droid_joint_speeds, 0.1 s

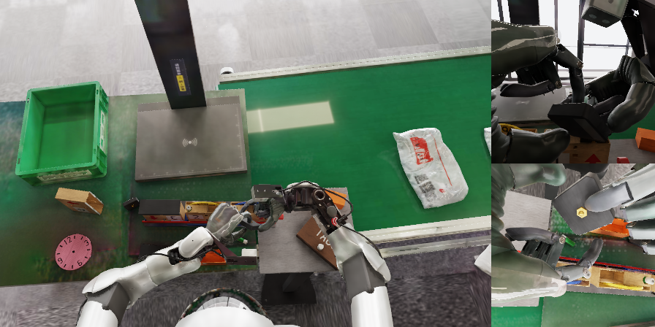R joints -58 -17 48 -60 -45 54 26, 386 -62 233, -82 50 -29, 57 74 -35, 71, tips 23 101 125, 22 184 122, 2 108 56, -15 114 66, -36 110 60. L joints -46 12 -68 -95 -36 -1 19, 377 -41 238, 24 -56 -79, -65 52 -56, 14, tips 21 -116 120, 23 -140 122, 2 -109 60, -15 -115 69, -37 -114 64. Camera 73 -34 1300, 43 -1 -90, -3 -100 -1

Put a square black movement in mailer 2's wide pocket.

[-0.54, 0.04, 0.37, 0.65, -0.13, 0.23, -0.35, 0.17, 0.000, 0.000, 0.000, 0.000, 0.000, 0.000, 0.000, 0.000, 0.000, 0.000, 0.000, 0.000, 0.000, 0.000, 0.000, 0.00, 0.00, 0.00, 0.00, 0.00, 0.00, 0.00, 1.00, 0.000, 0.000, 0.000, 0.000, 0.000, 0.000, 0.000, 0.000, 0.000, 0.000, 0.000, 0.000, 0.000, 0.000, 0.000]
